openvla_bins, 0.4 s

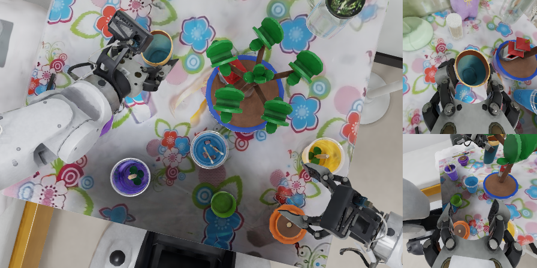R 160 96 674, -82 -39 42, 50 -85 16, 84. L -82 -160 742, 55 -61 58, 78 63 -8, 65. Camera 849, 2 -6 -100

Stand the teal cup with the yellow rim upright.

128 128 128 128 128 128 179 127 120 141 137 124 130 113
